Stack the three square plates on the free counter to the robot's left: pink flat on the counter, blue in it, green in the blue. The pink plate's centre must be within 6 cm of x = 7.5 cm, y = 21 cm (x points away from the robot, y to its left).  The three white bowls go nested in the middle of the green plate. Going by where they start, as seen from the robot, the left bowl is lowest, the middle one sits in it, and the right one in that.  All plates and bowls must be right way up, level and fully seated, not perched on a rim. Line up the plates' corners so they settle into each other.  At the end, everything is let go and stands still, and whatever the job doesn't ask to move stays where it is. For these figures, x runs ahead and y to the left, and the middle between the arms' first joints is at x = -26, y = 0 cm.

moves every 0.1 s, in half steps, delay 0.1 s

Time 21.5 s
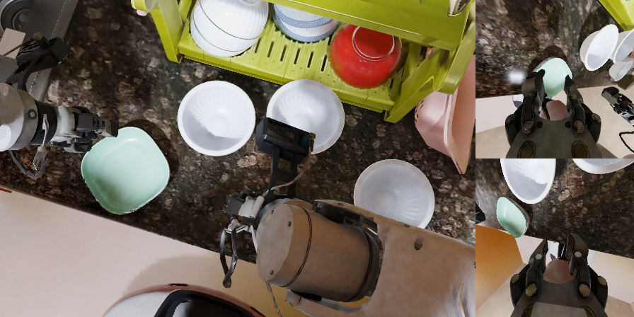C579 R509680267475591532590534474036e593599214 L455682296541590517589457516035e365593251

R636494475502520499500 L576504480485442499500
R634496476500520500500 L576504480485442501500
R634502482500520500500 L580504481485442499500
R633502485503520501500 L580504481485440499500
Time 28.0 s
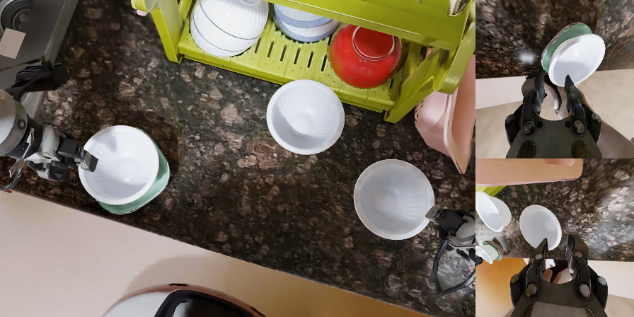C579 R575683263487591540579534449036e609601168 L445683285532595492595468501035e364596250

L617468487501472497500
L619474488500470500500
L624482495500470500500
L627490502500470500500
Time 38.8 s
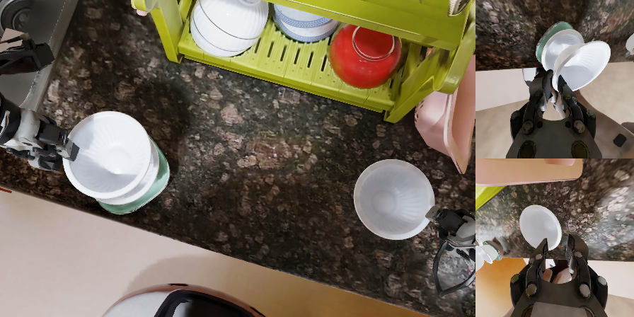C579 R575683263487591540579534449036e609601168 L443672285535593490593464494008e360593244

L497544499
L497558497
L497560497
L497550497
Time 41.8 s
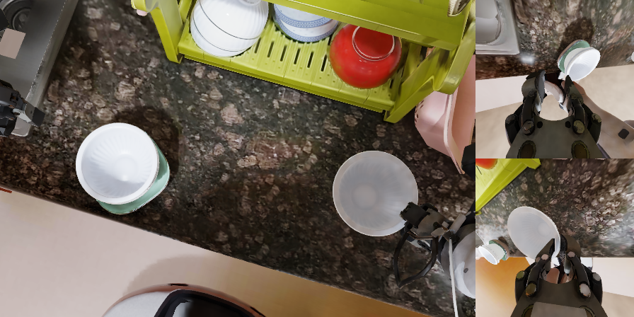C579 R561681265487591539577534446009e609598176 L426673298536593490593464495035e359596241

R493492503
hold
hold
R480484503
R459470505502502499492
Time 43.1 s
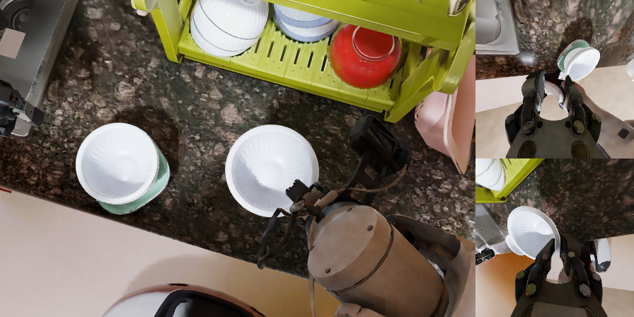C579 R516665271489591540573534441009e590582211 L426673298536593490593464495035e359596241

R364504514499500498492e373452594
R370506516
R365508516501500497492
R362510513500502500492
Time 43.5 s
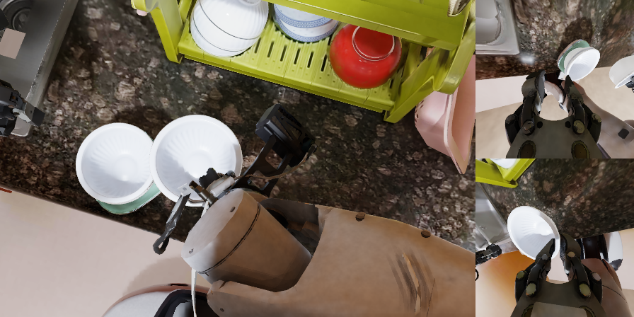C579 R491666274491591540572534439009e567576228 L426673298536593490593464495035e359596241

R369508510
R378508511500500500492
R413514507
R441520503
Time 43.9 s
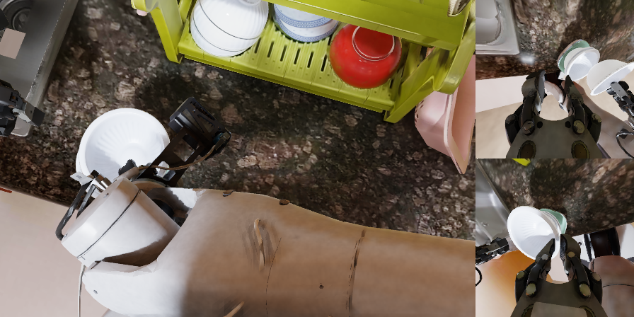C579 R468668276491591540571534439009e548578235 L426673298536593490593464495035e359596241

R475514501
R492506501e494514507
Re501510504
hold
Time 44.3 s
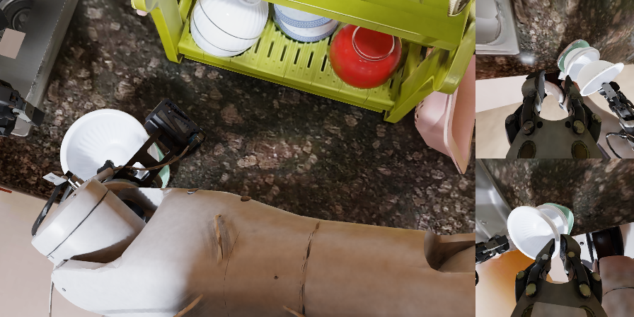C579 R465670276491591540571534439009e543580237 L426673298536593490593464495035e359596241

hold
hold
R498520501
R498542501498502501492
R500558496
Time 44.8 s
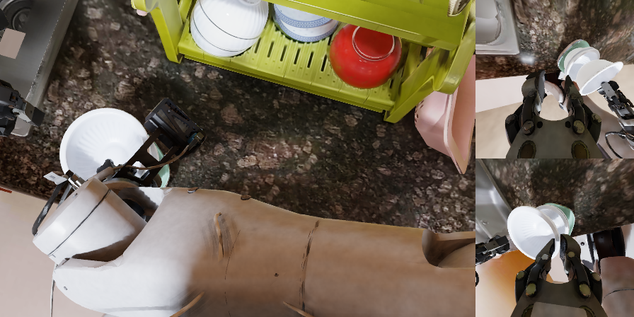C579 R465673277491591540571534438009e542583238 L426673298536593490593464495035e359596241

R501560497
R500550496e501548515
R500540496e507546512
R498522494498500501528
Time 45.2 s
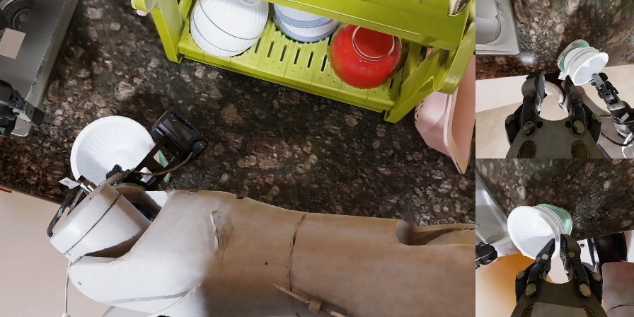C579 R465682277491591540571534438009e541589240 L426673298536593490593464495035e359596241

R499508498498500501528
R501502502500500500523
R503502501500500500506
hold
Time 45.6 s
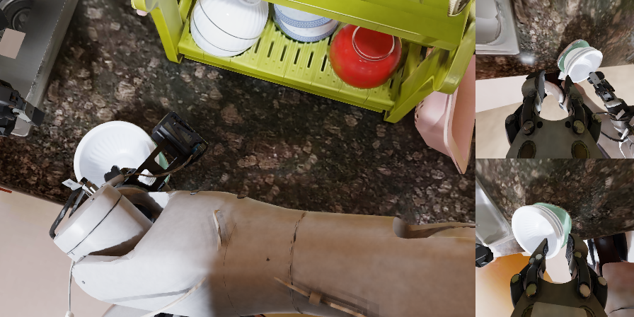C579 R465683277491591539571534438036e542591241 L426673298536593490593464495035e359596241

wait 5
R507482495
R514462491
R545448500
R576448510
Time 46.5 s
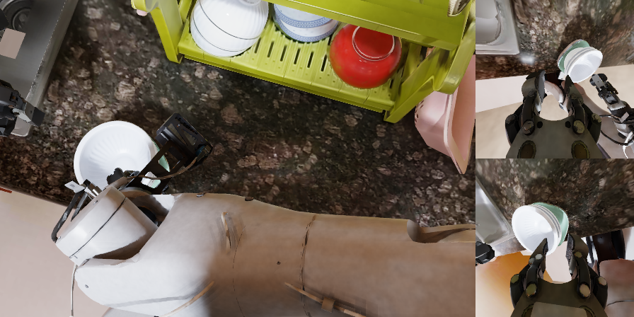C579 R468678275491592538571533438036e548588239 L426673298536593490593464495035e359596241

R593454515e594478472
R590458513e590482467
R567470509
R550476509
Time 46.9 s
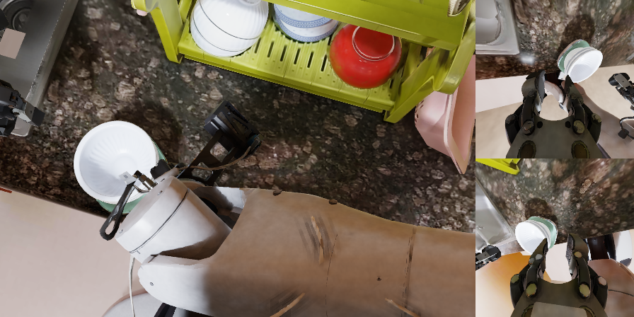C579 R485671277491592539571533438036e561584235 L426673298536593490593464495035e359596241

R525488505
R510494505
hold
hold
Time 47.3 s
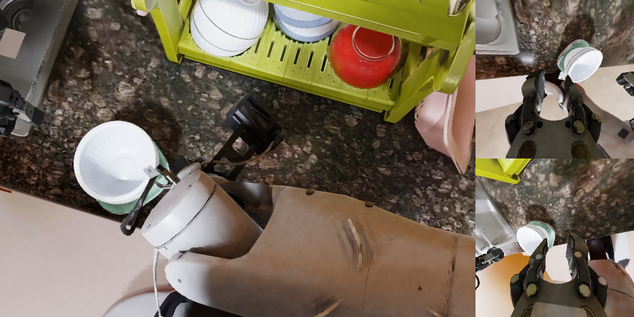C579 R488670277491592539571534438036e566583232 L426673298536593490593464495035e359596241

hold
hold
hold
hold
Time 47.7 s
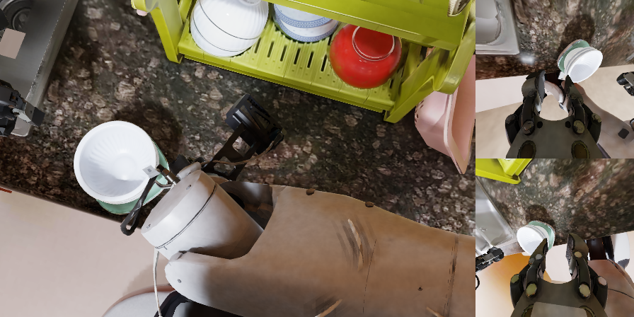C579 R488669277491592539571534438036e566583232 L426673298536593490593464495035e359596241

hold
hold
hold
hold
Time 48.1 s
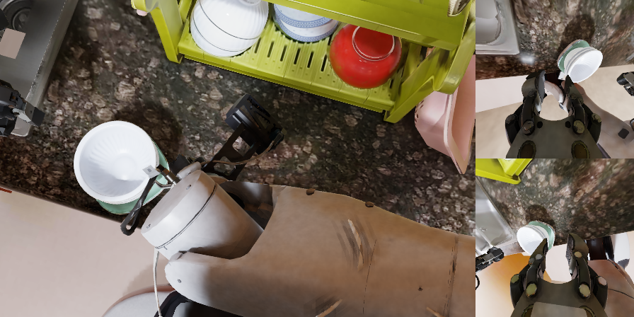C579 R488669278491592539571533438036e566583232 L426673298536593490593464495035e359596241

hold
hold
hold
hold
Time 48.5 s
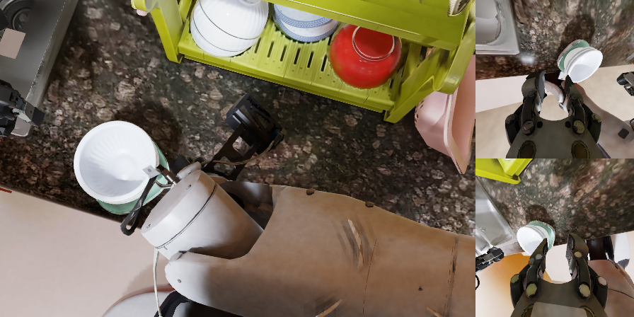C579 R488669278491592539571533438036e566583232 L426673298536593490593464495035e359596241

done
